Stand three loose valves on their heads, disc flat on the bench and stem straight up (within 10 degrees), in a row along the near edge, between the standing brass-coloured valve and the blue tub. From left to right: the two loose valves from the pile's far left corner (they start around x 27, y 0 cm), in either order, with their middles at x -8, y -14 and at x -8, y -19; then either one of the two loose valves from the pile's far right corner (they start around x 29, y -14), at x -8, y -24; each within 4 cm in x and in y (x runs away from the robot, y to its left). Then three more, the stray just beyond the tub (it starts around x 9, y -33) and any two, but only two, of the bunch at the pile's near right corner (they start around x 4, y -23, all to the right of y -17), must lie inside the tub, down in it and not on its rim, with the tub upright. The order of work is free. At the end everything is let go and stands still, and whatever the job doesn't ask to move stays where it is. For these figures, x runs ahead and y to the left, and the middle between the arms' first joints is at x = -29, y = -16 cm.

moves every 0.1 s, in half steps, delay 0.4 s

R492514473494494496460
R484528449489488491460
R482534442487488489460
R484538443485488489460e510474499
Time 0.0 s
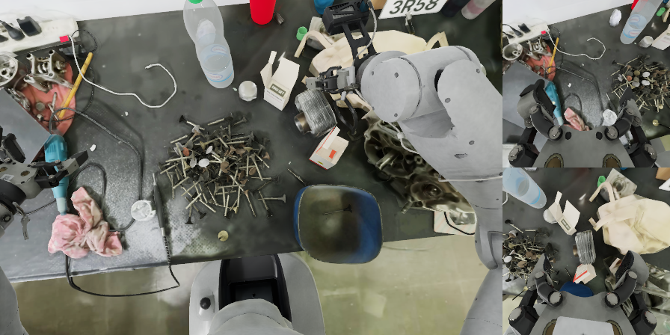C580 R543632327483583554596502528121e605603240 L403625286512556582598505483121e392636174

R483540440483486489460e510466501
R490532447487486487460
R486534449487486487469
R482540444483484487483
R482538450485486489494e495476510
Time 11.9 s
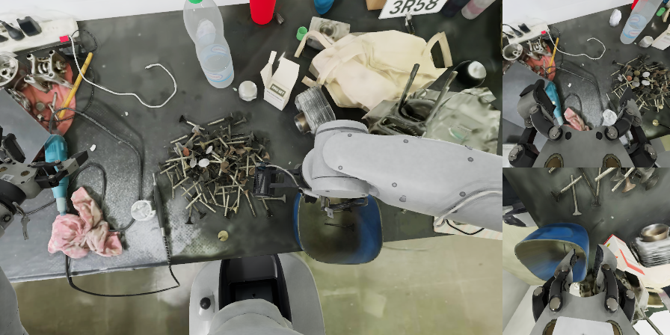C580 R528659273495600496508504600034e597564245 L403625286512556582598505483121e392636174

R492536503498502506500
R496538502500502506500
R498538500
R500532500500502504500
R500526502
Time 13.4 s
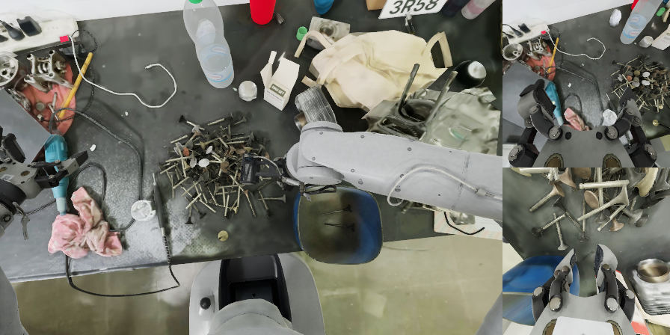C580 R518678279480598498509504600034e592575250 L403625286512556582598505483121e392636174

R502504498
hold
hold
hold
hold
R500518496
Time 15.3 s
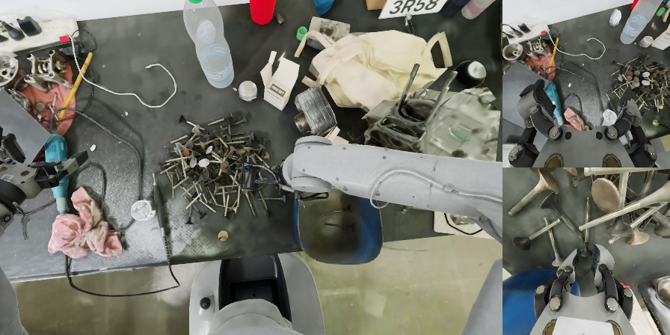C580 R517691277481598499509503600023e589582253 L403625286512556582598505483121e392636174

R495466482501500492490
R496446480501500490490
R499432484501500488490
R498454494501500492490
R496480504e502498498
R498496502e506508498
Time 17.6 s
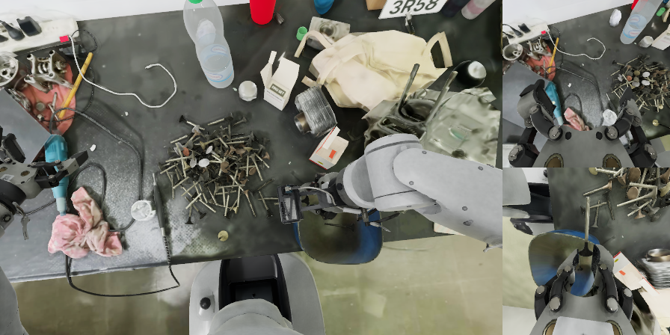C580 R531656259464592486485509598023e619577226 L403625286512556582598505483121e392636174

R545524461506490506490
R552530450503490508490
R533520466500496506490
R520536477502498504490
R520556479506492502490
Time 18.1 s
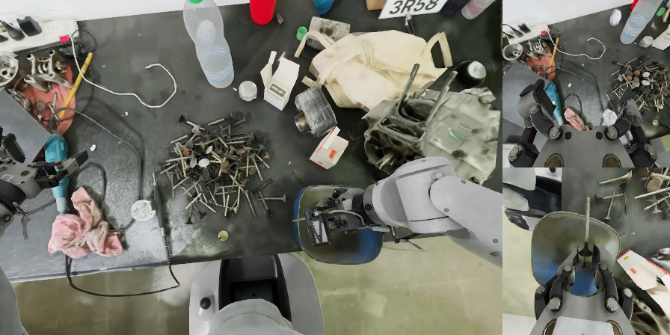C580 R541659251460591486476505597023e627583212 L403625286512556582598505483121e392636174

R520560471502492500490
R507564485
R496570498
R494572502
R494560500
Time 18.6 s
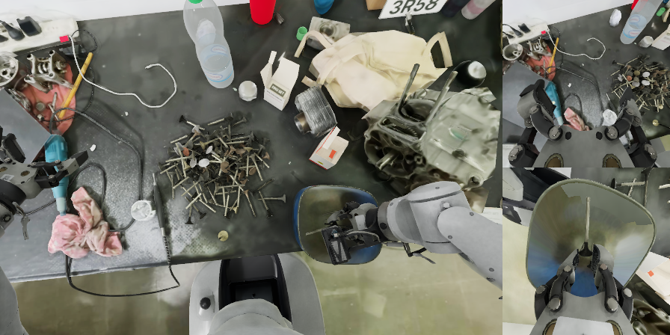C580 R549669245458590488470499595023e631590199 L403625286512556582598505483121e392636174

R496550498
R498534498
R500522496
R498510496498500500514
R500504496498500500513
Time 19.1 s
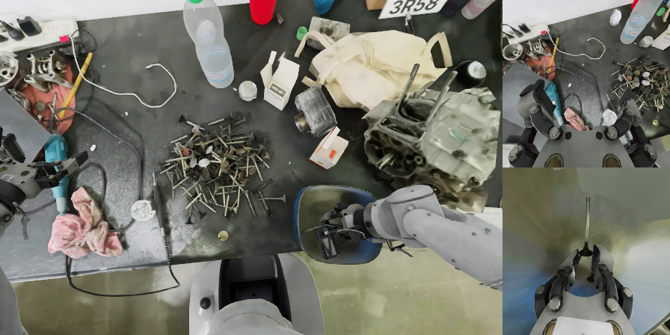C580 R548685246457590488470498595023e629589207 L403625286512556582598505483121e392636174

R500502498500500500511
hold
hold
R500500496
hold
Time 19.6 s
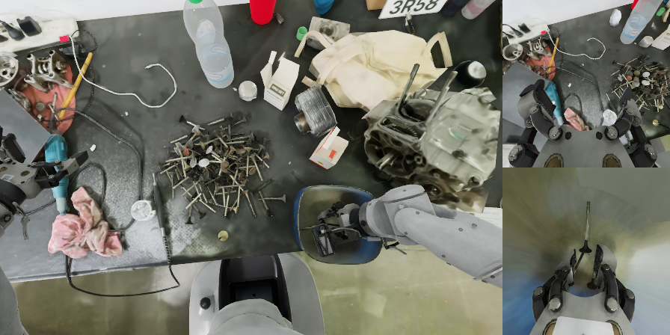C580 R548687246458590487469499595034e628589209 L403625286512556582598505483121e392636174

R503470492
R507438490
R506416498
R508414503
R508416501
R508418501
R504448504
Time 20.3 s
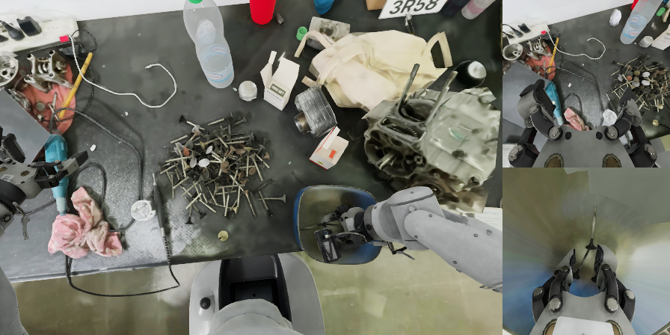C580 R549680243459590485469501595035e630589204 L403625286512556582598505483121e392636174

R502482504
R502500498
hold
hold
hold
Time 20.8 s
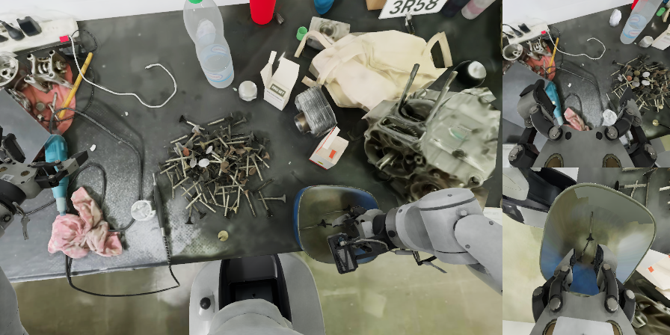C580 R550663243458590488470499595035e632591193 L403625286512556582598505483121e392636174

hold
hold
hold
hold
Re500510500
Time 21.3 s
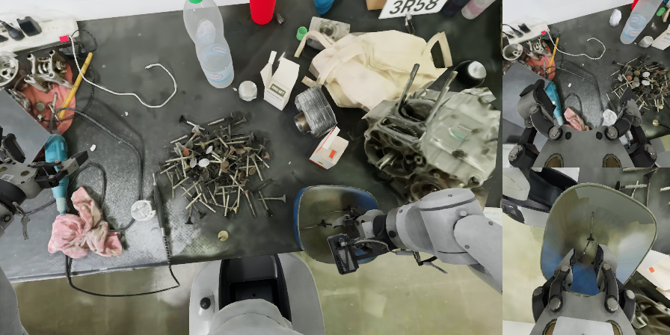C580 R550664242458590487470499595035e632590193 L403625286512556582598505483121e392636174

Re500510500
Re500510500
Re500510500
R475492512496516498480 L513522513495488490460
R450484522492530493480 L526542526490476479460
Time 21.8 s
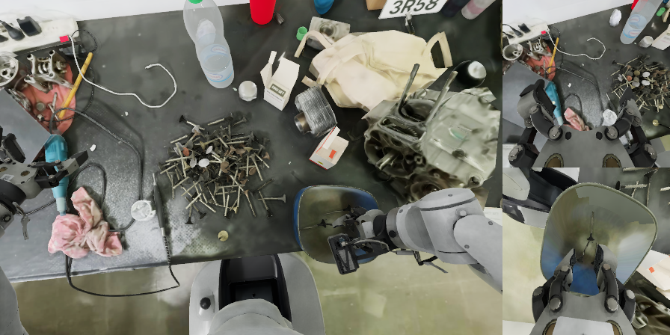C580 R550664242458590487469499595035e632590194 L403625286512556582598505483121e393636174

R438480525491532491486 L542554531486474477460e498498526
R436478525490532493500 L542552531486474477460e492492527
R438478527492532493500 L538554531484474479460
R438478529493532491500 L540552533484474477471
R436480525493532491500 L544552534486474477487
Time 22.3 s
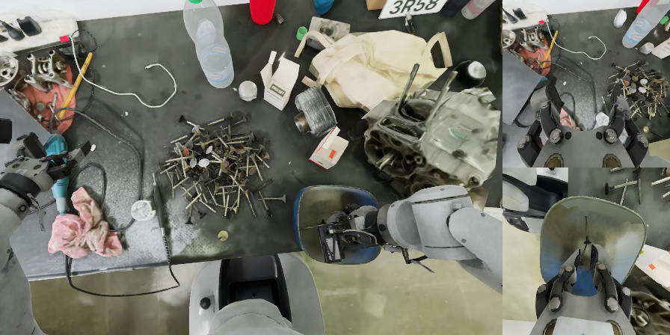C580 R545662246459591490485504599016e630589201 L406630289507559581600494495084e395637177

R436484525493532491500 L544552534486474477500e513500545
R436490521493532491500 L546552534484474477500e512498549
R438496519495534492500 L541550535483474481500
R441502515495534492500 L545550536484474479500
R445508514493532491500 L547552536484474477500
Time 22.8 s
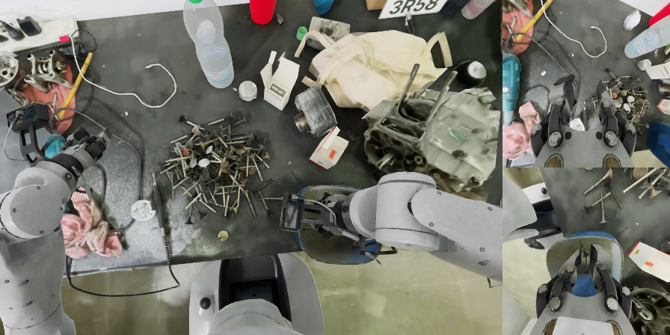C580 R529657253464593495522513597015e622588222 L416645298501569572592472526036e399639188

R449518512493532491500 L545550536484472477500
R453524510493534491500 L548550534484472479500
R459532505491534491500 L548550534484472479500
R466540503491534491500 L552550532484472475500
R474546502493532491500 L546546530484474477500
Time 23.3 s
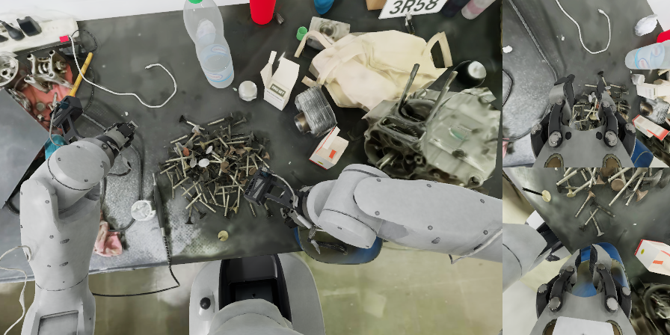C580 R517658257470595501550515585015e611588238 L425656307498578562578462550036e407640199

R484546499494528494500 L538538525487478481500
R490540497494522496500 L532530521489480483500e590488529
R494524496496512498500 L517516511495488490500e565490517
R498522496496510498500 L517512509495492492500
R500524498496512496500 L511514509494490494500
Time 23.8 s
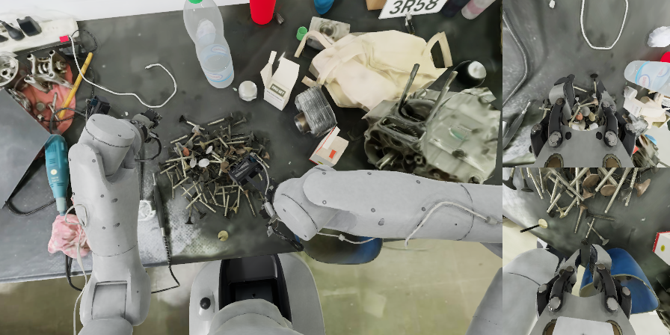C580 R509667260478597504575515565015e599592247 L435668315498587550556459572036e432643210

R500526498496512496500 L513514509494492494500e541486515
R498520496498508498500 L511512507496494494500e545486514
R500518496498508498500 L513510507496494494500
R500516496498508498500 L510508507496494496500
R500514496498506498500 L508506507498494496500
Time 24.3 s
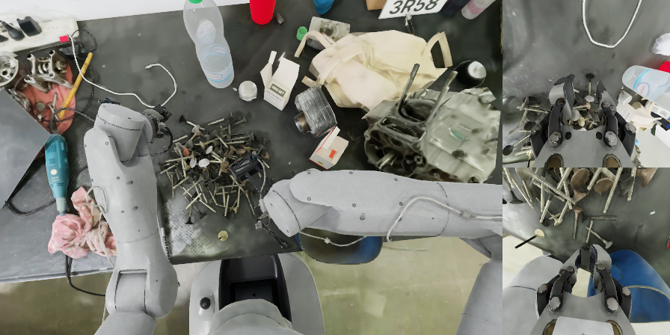C580 R508674260481598504583514554015e596597248 L439673318500590544544460580036e445641215

R500514496496506500500e496496504 L506508506498494496500e529486508
R500514498498506500500e496496504 L508510505496496496500e531484510
R504508502 L510504503
hold
hold
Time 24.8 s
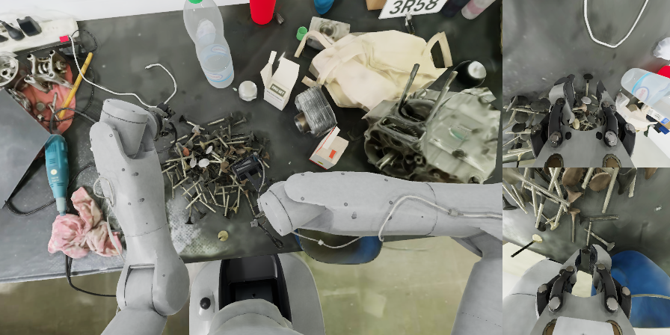C580 R508677260483598504586513549015e594599249 L441675319501590543539460583036e451638217

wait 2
R500520496 L510518507492500505500
R503540492 L519534514483500509500
R503552486496500498500 L527538518479504510500
R503552484 L527536520479504510500
R499540492 L517528513488502505500
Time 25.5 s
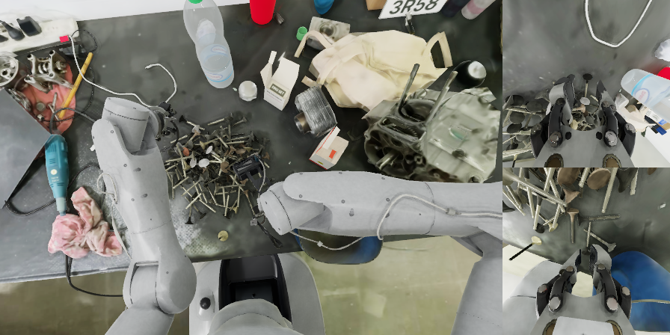C580 R508679260483598504587513547015e594599249 L442677320502591540537462585036e454636219

R498528494 L513520509
R496516498 L500514504
R498512498 L500510502
R498506498500500500486 L498504502502500500465
R498502500500500500486 L498504500500500500465
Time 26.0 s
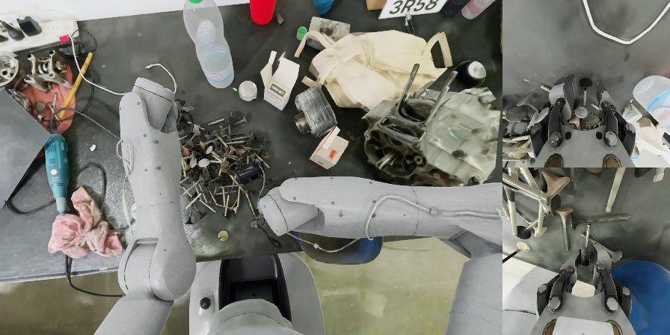C580 R509689258484599503587513547015e593604248 L447685324495596527541477588036e456627228

R498500498500500500494e498492504 L498502500500498500478
R500502500500500500495 L498502500500498500478
R500502500500500500495 L498502498500500500478
R500500500498500500495
R502486500500494500495 L506488498498498498490
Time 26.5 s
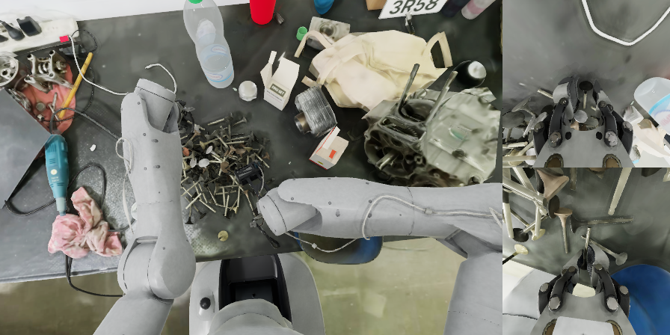C580 R508691258484599503588513547006e592605248 L447687324496596528541476588023e456627228

R502470502500490500495 L514472499
R495452510502488502495 L520454498500498496490
R491444515504488502495 L523444492
R491462511504492502495 L512464495
R493482508 L506488498
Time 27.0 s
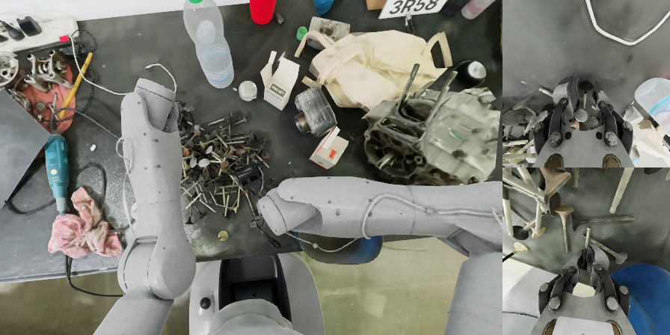C580 R509689257484599502586513550006e592602249 L448685324496596526540478589023e457626228

R498496502
R498496502
R498496502
hold
hold
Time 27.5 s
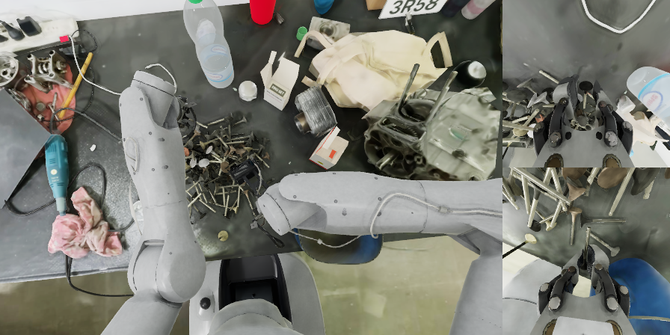C580 R508682259483598502583513555006e592598250 L451678323497596527539477589023e461625228

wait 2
R510460507500494502495
R517418513500486504495
R528396524504482506495
R534396523508480507495
R553410512509478509495
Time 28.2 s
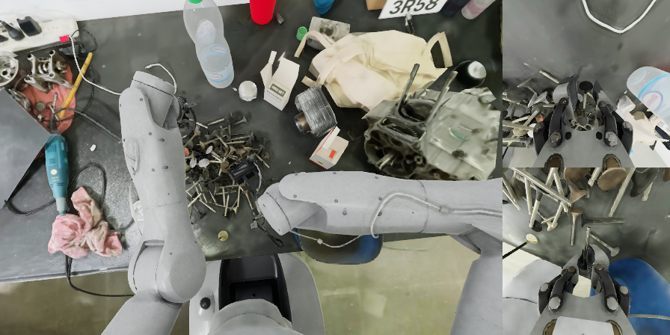C580 R508680258482598501581514557006e595595249 L451678323497596527539476589023e461625228

R566422503509474511495
R575458494509476509495
R575484490511478509495
R565498485508484507495
R563510485508486507495
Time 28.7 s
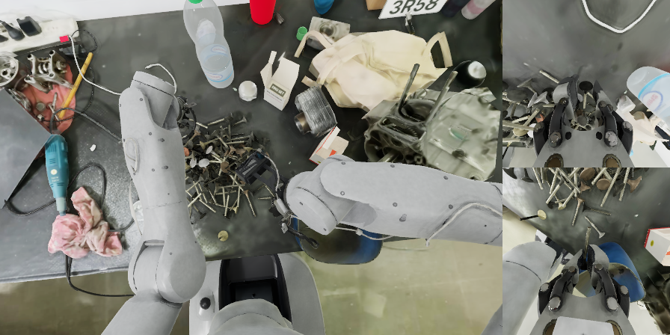C580 R518657260476597500565517574006e607584241 L451678323497596527539476589023e461625228

R566520483510484507495
R566524479508486505495
R568526479510486505495
R570528483512486505495
R568530483510488505495
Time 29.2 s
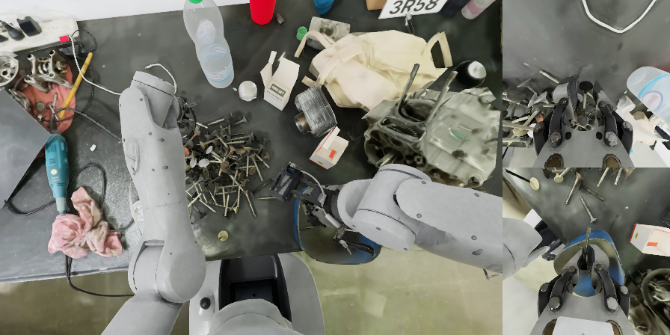C580 R532656258469595503550513586006e621585224 L451678323497596527539476589023e461625228

R553544484508490505495
R543560485506494502495
R531554484502496502495
R515558487
R503568490
